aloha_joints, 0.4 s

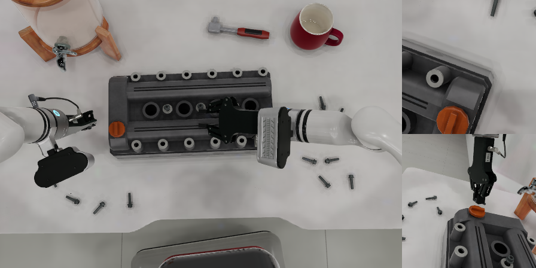R joints 32 85 -142 -78 -46 -26 67, 358 -18 138, 28 80 -54, 94 -11 32, 22. L joints -45 -68 145 84 100 49 -57, 380 232 98, 22 -18 -96, -27 93 -24, 12. Camera 160 12 972, 20 -2 -98, -10 -99 0
[-0.785, -1.191, 2.524, 1.460, 1.745, 0.847, -1.003, 0.19, 0.551, 1.479, -2.487, -1.366, -0.795, -0.448, 1.172, 0.35]

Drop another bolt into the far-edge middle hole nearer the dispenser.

[-0.832, -1.190, 2.416, 1.365, 1.516, 0.933, -1.052, 0.00, 0.464, 1.380, -2.406, -1.375, -0.856, -0.637, 0.885, 0.37]
